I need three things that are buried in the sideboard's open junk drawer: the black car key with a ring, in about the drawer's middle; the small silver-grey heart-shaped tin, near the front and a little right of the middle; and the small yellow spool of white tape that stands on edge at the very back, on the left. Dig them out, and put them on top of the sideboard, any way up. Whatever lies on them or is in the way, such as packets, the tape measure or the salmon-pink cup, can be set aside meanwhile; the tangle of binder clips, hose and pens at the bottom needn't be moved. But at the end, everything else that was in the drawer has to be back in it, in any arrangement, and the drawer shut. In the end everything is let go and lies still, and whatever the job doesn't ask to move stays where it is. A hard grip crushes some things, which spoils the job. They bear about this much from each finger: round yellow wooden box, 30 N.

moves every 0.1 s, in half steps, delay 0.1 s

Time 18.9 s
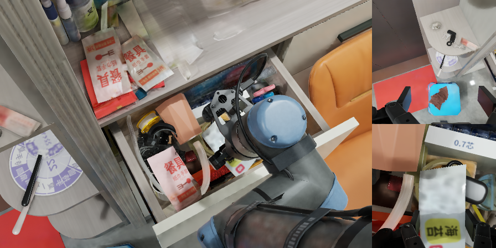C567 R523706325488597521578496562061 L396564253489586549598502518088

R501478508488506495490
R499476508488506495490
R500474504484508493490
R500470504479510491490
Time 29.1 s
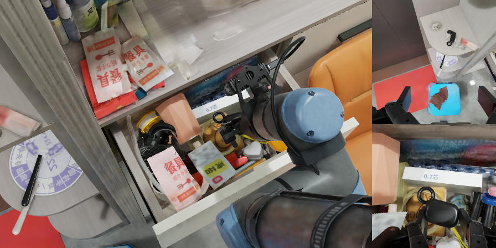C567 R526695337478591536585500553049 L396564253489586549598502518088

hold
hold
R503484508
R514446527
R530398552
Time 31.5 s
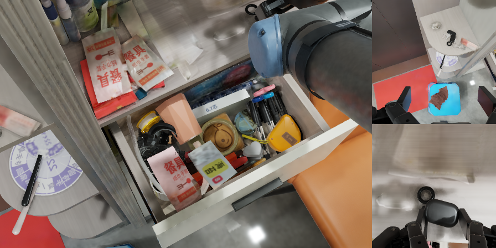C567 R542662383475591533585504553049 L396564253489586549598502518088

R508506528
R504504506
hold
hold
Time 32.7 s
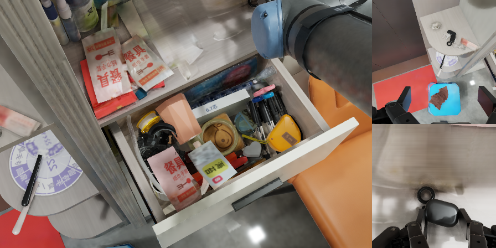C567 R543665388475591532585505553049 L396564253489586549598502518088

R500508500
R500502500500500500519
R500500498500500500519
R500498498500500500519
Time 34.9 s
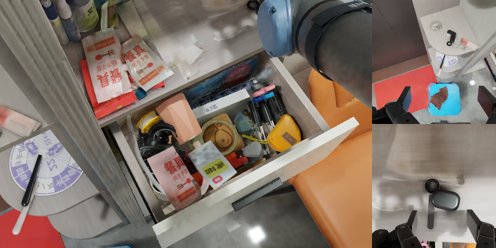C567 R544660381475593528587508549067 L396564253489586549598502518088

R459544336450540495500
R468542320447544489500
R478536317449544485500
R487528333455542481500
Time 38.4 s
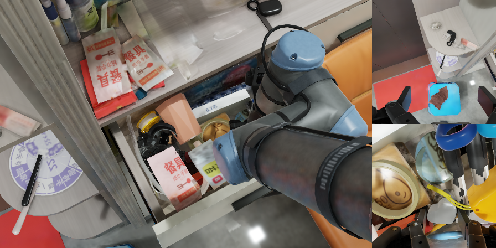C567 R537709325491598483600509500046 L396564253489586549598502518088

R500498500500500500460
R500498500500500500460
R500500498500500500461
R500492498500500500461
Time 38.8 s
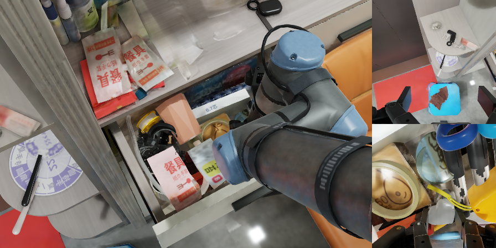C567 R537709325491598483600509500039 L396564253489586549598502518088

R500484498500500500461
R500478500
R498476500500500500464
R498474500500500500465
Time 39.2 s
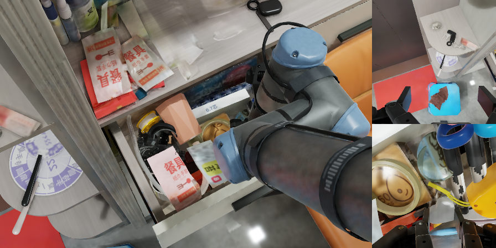C567 R537706325491598483600509500035 L396564253489586549598502518088

R498470500500500500465
R498470498
R496470498
R496470498
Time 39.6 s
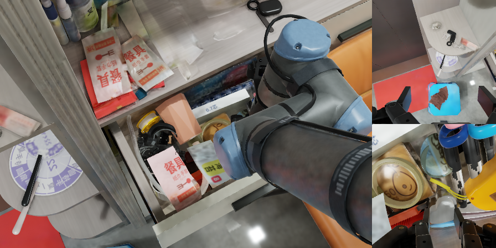C567 R536701325491598483600509500034 L396564253489586549598502518088

R496470500
R496470500
R496470500
R496480500
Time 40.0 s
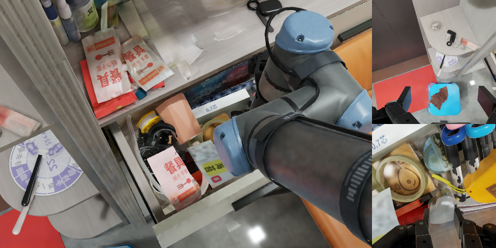C567 R536697325491598483600509500034 L396564253489586549598502518088

R498490502
hold
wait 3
R497482510
R488436537502496498490
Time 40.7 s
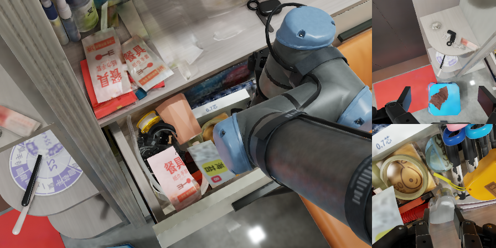C567 R536695325491598483600509500034 L396564253489586549598502518088

R480374567504490498490
R479320584506486498490
R483298575506486498490
R492310557504488498490
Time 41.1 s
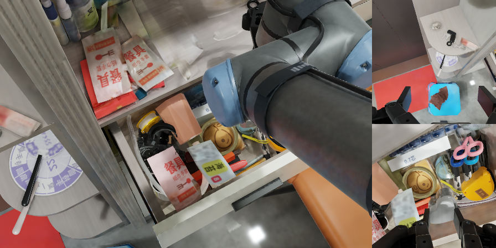C567 R532671336494599485600507506034 L396564253489586549598502518088

R498366532502490498490
R501436514
R502484504
hold
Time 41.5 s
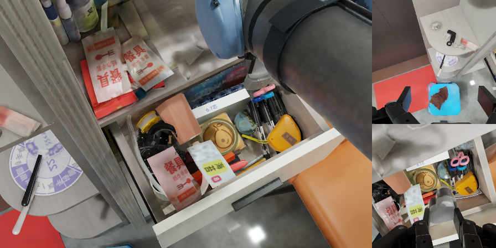C567 R532650342495599486599506511034 L396564253489586549598502518088

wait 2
R499500514
R487502553502496500490
R475508600504490498490
R469516632504486498490
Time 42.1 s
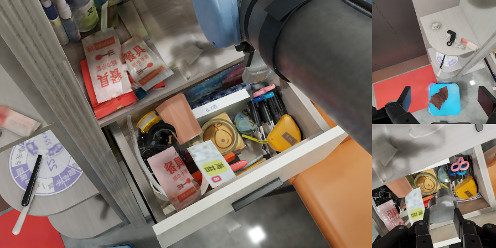C567 R530650348496599486599506513034 L396564253489586549598502518088

R471524634504486496490
R479526614504488498490
R487522575502492498490
R496512532
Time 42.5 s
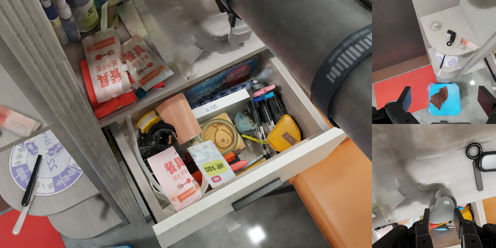C567 R525653370499599489598504521034 L396564253489586549598502518088

R499504508
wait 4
R500508500
R500514500
R500518500
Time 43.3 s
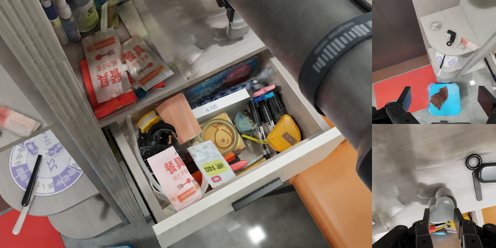C567 R525654373499599489598504522034 L396564253489586549598502518088

R500518500
R500514500
R500510500
R500504500500500500528
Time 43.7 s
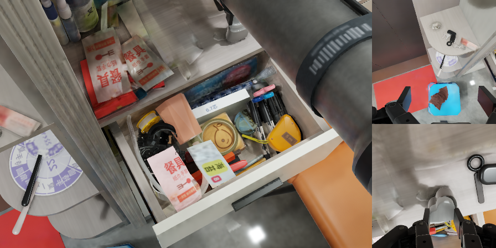C567 R525657373499599489598504522034 L396564253489586549598502518088

R500502500500500500528
R500500500500500500528
R500500500500500500521
R502490496500500500508
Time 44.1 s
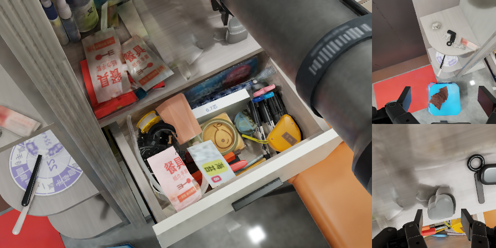C567 R525657373499599489598504522058 L396564253489586549598502518088

R504482494
R505472490
R505470490
R507468489
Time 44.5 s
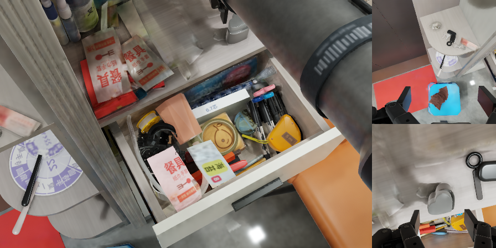C567 R525654372499599489598504522062 L396564253489586549598502518088

R507470489
R507470489
R505470490
R504478494
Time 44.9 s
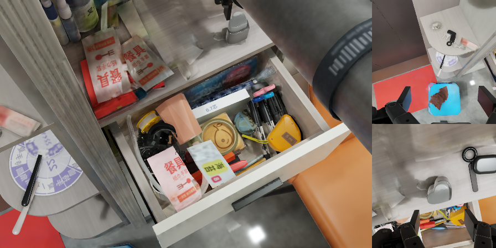C567 R526649370499599489598504522062 L396564253489586549598502518088

R502488498
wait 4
R498500498502498500500
R489506491504496502500
R477516482508492505500
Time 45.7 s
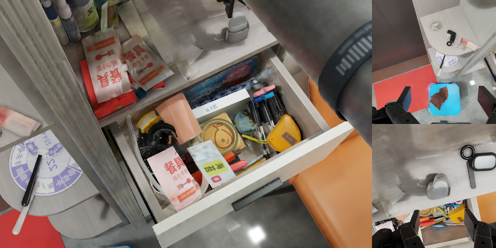C567 R527647369499599489597503522062 L396564253489586549598502518088

R464524470511490509500
R457530459513486511500
R452532445515484513500
R451534431517482513500
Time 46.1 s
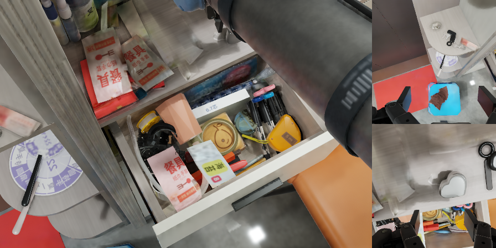C567 R520653362493600497595507531062 L396564253489586549598502518088

R455534421519482515500
R460532412519480515500
R468530406519480515500
R475524401519480515500
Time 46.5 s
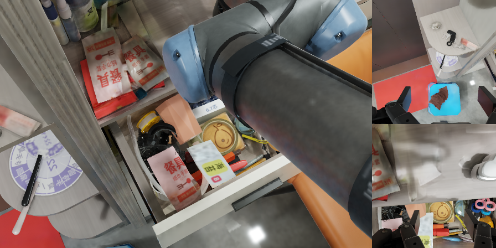C567 R514658349485599506590511541062 L396564253489586549598502518088

R482520403519482515500
R488514409515484513500
R493510420513486511500
R496506438509488507500
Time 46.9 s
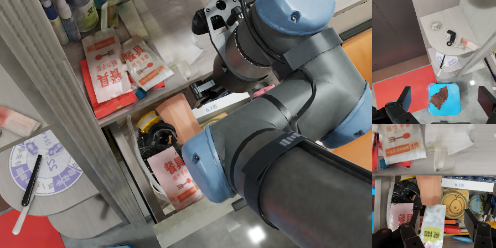C567 R511662332476596514584513552062 L396564253489586549598502518088

R497504462506492506500
R497502482
R498500494
hold
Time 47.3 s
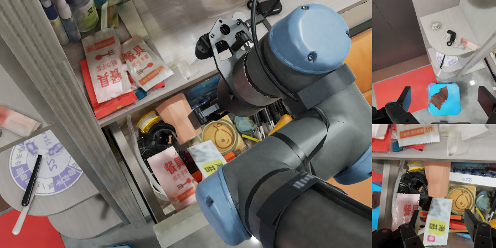C567 R511662326472595517582514556062 L396564253489586549598502518088

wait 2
R490530503
R477596510
R468660508
R474652504
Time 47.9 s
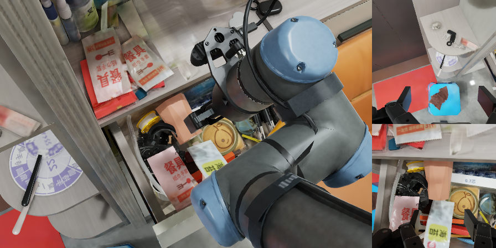C567 R509672327472595517581514556062 L396564253489586549598502518088

R488582501
R496524500
hold
hold
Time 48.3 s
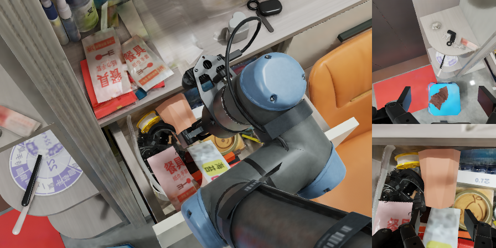C567 R506687327472595517581514556062 L396564253489586549598502518088

hold
R496512502
R492524505
R490532505
R490530505
R490530505
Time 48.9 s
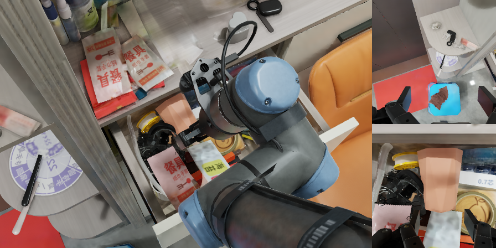C567 R505691328472595517581514556062 L396564253489586549598502518088

R490530507
R490528507
R492524505
R492522505
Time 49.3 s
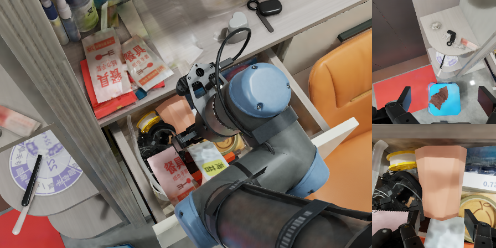C567 R503696329472595517581514556062 L396564253489586549598502518088

R494520502
R496512502
R498506500
R500500502500502500460
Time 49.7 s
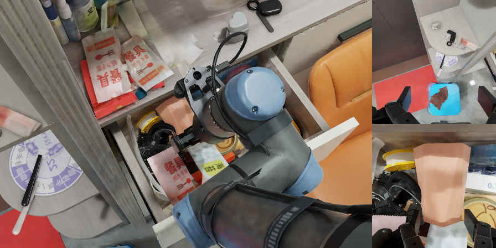C567 R503699329472595516581514556062 L396564253489586549598502518088

R500498500500502500460
R500498500500500500460
R500498500500500500460
R500500500500500500460
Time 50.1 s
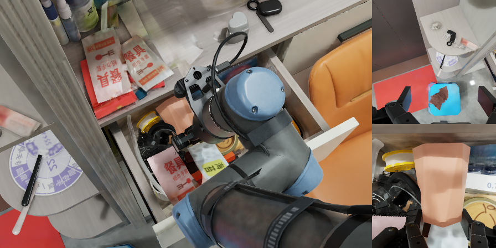C567 R503698329472595517582514556052 L396564253489586549598502518088

R500500500500500500460
R504496502
R510492503
R516488505
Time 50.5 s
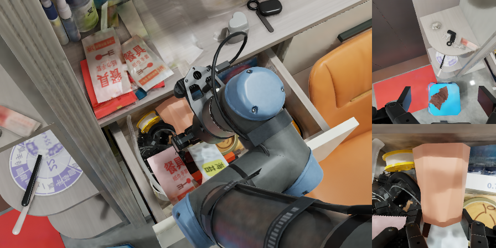C567 R503698329472595517582514556052 L396564253489586549598502518088

R518488505
R520486505
R522486505
R520482505500500498490
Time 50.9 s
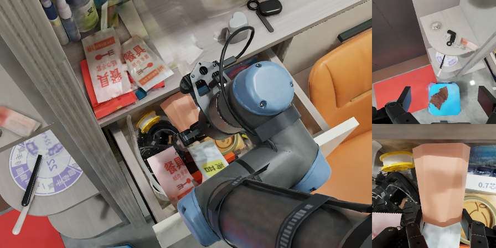C567 R506696330472595517582514556052 L396564253489586549598502518088

R516480503498502496490
R512476503498502494490
R510476503498502494490
R506482504
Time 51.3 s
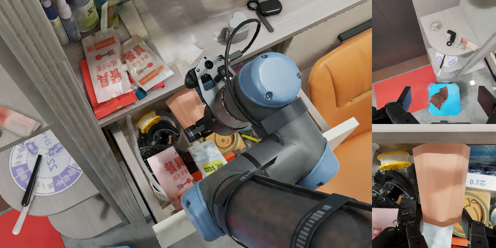C567 R508692331475595516582513555052 L396564253489586549598502518088

R504492502
hold
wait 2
R512500503498500496490
R522502505498500494490
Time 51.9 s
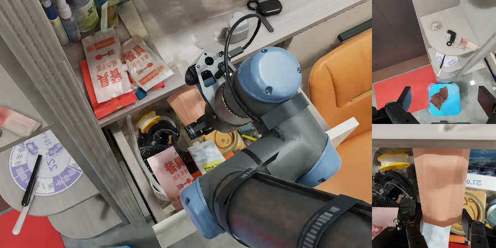C567 R509691331476596516583512555052 L396564253489586549598502518088

R530502506495502492490
R532504506497502492490
R532502506495502492490
R532502506497500492490
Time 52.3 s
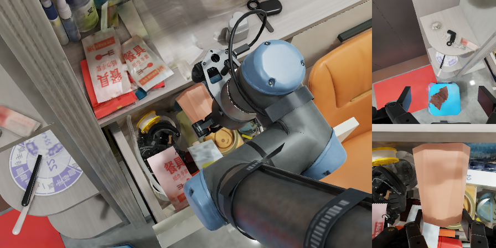C567 R514691332481597514584509554052 L396564253489586549598502518088

R530502504495502492490
R532506504497502492490
R530508500497502492490
R530510496497502492490
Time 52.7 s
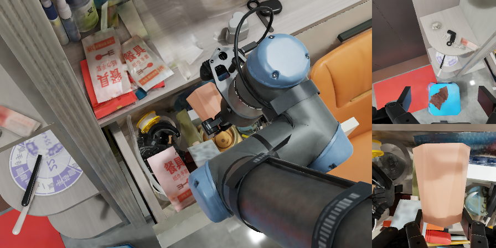C567 R520692332485598512584506553052 L396564253489586549598502518088

R527512488495500492490
R527514484495502492490
R525516480495500492490
R523518480495502492490
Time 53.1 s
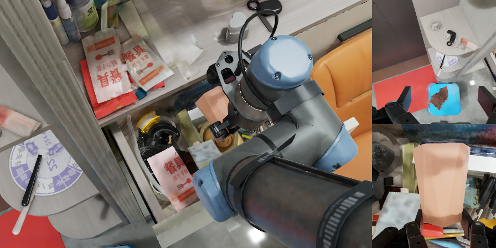C567 R525694331490599510585503553052 L396564253489586549598502518088

R521518479495500492490
R519518479497502492490
R517522481498502494490
R511522485
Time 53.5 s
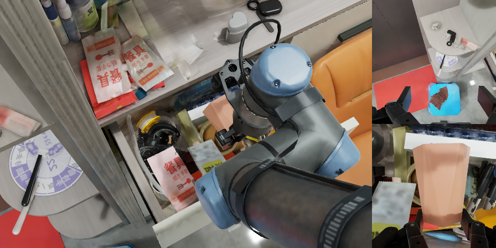C567 R529697327495600508585500552052 L396564253489586549598502518088

R507524489
R505524492
R504518494
R502510498
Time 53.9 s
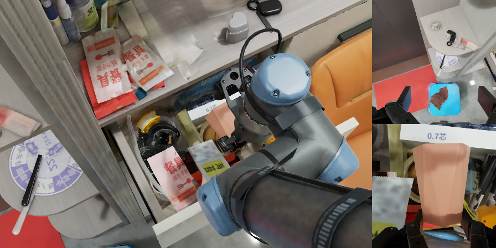C567 R530700326495600507586500552052 L396564253489586549598502518088

R502504498498500498514
R502502498498500498509
R502502498498500500509
R500502498500500500506
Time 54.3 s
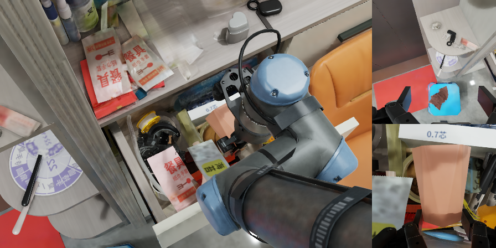C567 R530701326496600507586500552058 L396564253489586549598502518088

R500490500
R500478498
R498468498
R498466498
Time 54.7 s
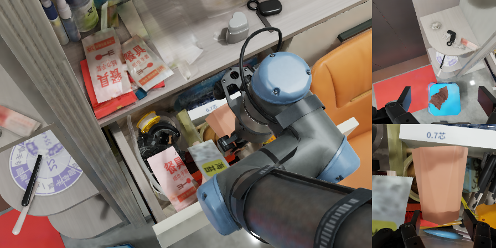C567 R530699326496600507586500552060 L396564253489586549598502518088

R496466500
R496464500
R494466500
R494464502
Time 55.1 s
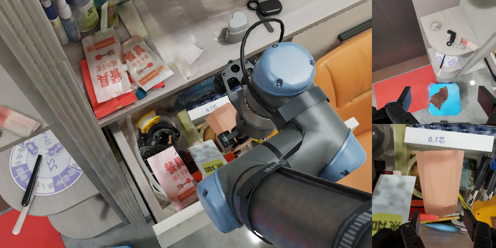C567 R530693326496600507586500552060 L396564253489586549598502518088

R492464503
R494464502
R494476500
R496488500
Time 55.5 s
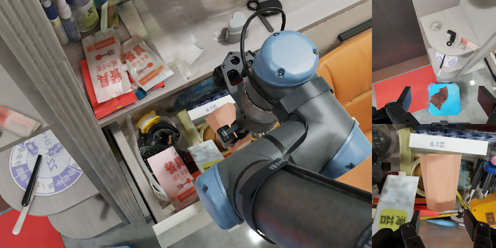C567 R529687326496600507586500552060 L396564253489586549598502518088

R498498500
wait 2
R492498505502500502500
R473502510506498506500
R443506520515496513500
R417512524519492519500
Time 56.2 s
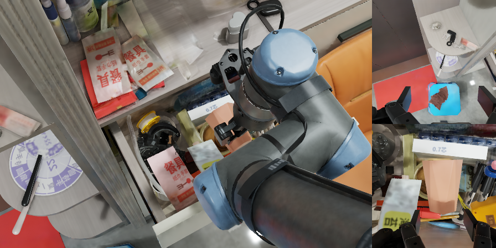C567 R526686327494599509585500552060 L396564253489586549598502518088

R401510525524492524500
R391506521526490526500
R387500514526490528500
R390496505526488528500
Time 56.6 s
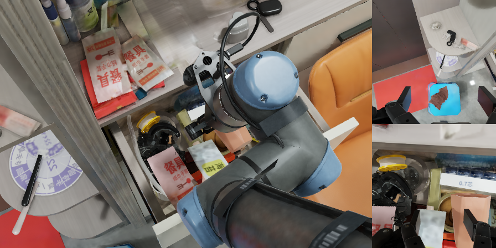C567 R508687332478595524582505557060 L396564253489586549598502518088

R400492499524488528500
R416492496520490525500
R435492492515492519500
R459494493509496513500
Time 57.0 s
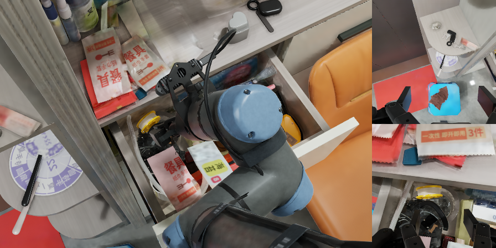C567 R490685332461585535577509564060 L396564253489586549598502518088

R482498493504498506500
R496502496
R500504498
R502504498
